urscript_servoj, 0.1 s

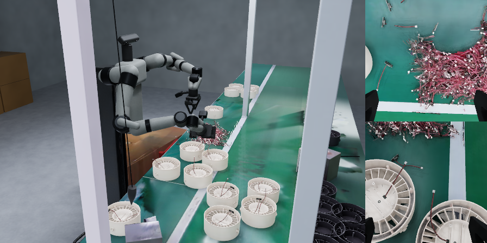R joints -8 35 -15 -115 -10 17 -82, 456 -62 155, -2 73 -68, 99 9 7, 89. L joints -17 81 -16 -141 -20 -46 -86, 311 186 213, -2 0 -100, -5 100 1, 89. Camera 892 -1665 845, -31 89 -34, 94 33 0
servoj([-0.1456, 0.6084, -0.2539, -2.0062, -0.1697, 0.3013, -1.4236]) # right
rq_move(3) # right
servoj([-0.2948, 1.4127, -0.2823, -2.4541, -0.3536, -0.8097, -1.4997]) # left
rq_move(2) # left

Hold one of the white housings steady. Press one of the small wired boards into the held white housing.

servoj([-0.2077, 0.5565, -0.3662, -1.9838, -0.2066, 0.3820, -1.4113]) # right
rq_move(4) # right
rq_move(3) # left
